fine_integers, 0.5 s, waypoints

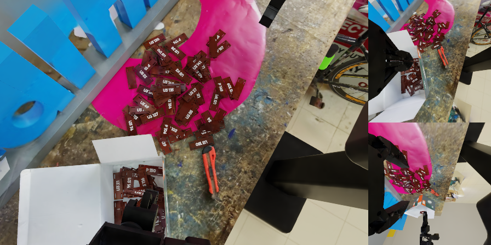R 325 -99 215, 2 73 -69, -1 69 73, 103. L 334 398 175, 11 -26 -96, -33 90 -28, 2. Camera 305 315 753, 10 -18 -98, -85 -53 1
32480,-9863,21517,15,28709,12359,10300,33415,39760,17550,-5421,30049,-4351,202

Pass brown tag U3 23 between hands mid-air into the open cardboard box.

32061,-15332,20990,839,28882,11845,10267,34115,43233,5948,-6214,30460,-2161,0
